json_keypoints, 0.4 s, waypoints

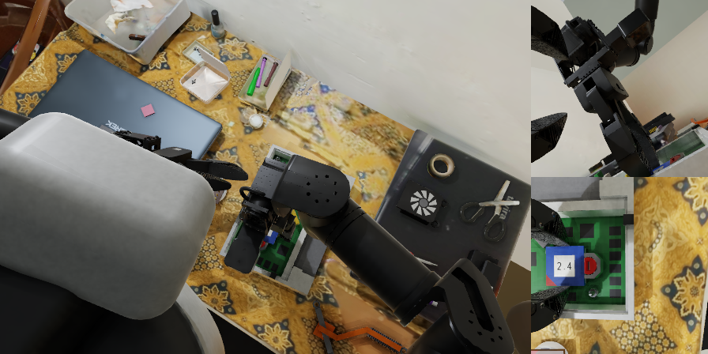R 285 -29 21, -2 0 -100, -22 98 1, 51. L 293 43 173, 30 -92 25, 62 -1 -79, 67. Camera 110 -155 977, 26 19 -95, 60 -80 0
{"right": {"points": [287.2, -29.4, 141.1, 292.6, -63.8, 20.9, 276.9, 5.9, 21.4]}, "left": {"points": [257.4, 153.4, 143.3, 320.0, 42.3, 138.9, 266.3, 43.6, 207.7]}}

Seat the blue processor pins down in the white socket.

{"right": {"points": [285.9, -29.7, 140.3, 293.5, -70.1, 19.9, 275.9, 12.2, 20.6]}, "left": {"points": [256.9, 153.2, 143.9, 320.2, 42.3, 138.4, 266.2, 42.9, 207.9]}}
